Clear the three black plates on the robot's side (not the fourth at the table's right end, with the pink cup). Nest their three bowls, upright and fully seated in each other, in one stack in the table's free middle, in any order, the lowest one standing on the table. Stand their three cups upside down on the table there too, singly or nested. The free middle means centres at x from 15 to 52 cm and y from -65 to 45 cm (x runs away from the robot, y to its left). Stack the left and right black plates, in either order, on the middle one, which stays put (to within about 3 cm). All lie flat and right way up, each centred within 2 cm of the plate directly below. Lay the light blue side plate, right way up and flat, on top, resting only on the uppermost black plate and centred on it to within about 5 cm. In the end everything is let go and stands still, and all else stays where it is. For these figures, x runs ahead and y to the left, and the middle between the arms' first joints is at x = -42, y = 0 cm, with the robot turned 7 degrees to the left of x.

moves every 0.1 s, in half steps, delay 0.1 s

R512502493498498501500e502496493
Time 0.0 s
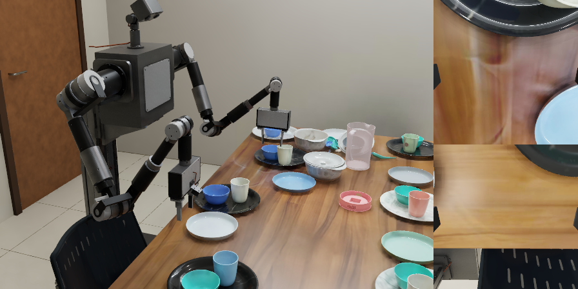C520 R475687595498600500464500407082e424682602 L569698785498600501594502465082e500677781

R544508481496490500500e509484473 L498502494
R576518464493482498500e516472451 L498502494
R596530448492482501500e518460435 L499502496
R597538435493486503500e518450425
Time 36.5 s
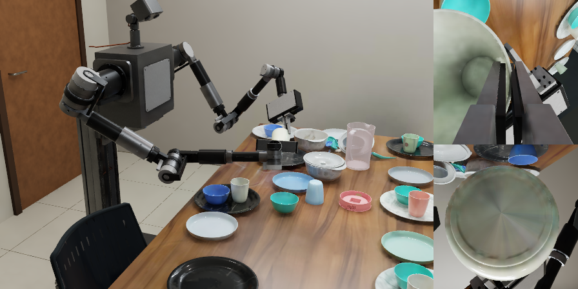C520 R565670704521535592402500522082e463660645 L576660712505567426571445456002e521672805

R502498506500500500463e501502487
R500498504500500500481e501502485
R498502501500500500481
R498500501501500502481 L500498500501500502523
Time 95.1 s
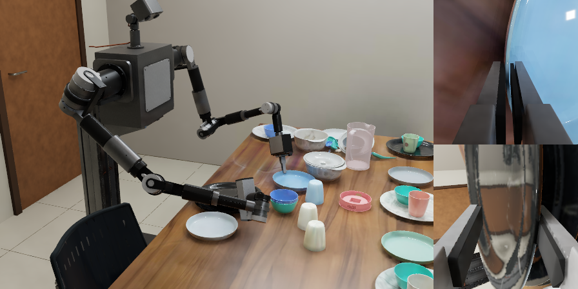C520 R521715672476547585513588454031e451670613 L581723759512591460527458413002e499687829

R495504508491498499514 L497478497
R497504508492498497517 L499476496
R497504510492500497514 L499478496
R500500496 L497478497
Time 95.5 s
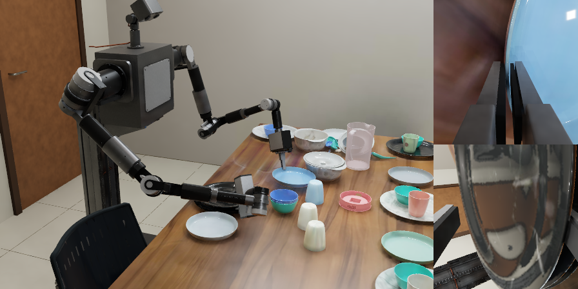C520 R520715674477553581515585449059e449672612 L581718758512591460528458413002e500686828

R505494479 L497478497
R502496484 L499486498
R505496485 L499486498
R507494478 L499482498
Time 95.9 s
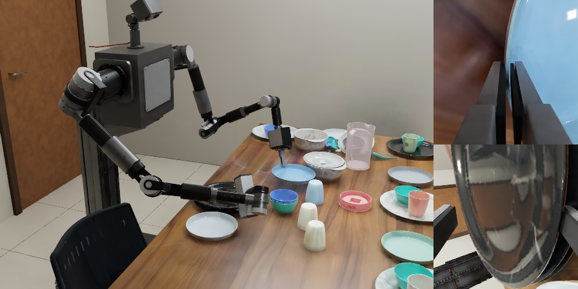C520 R520715671477554581515584448060e449671611 L580715758512591460527458413002e501686827

R505496485 L499486498
R504496488 L499486498
R504494483 L499484498
R506494481 L502486499
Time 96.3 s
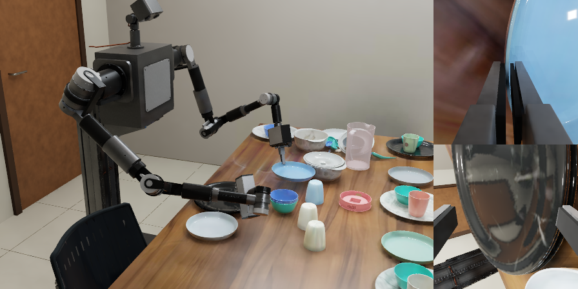C520 R521714668477554581515584448060e450670610 L580712758512591460528458413002e503685827

R506490481 L502482499e503500486
R506486481 L500478500e504498483
R504490488 L501486497
R504490488 L501486497
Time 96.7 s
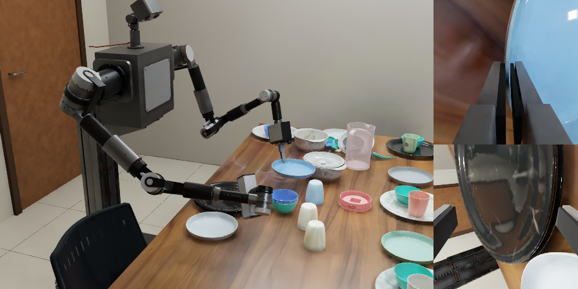C520 R523711664477554581515584448060e451668608 L579708757512591460528458413002e504685825

R504486483 L500480500
R506482481498500501510 L502476499
R506482483500500500510 L502476499
R505490490 L502486499
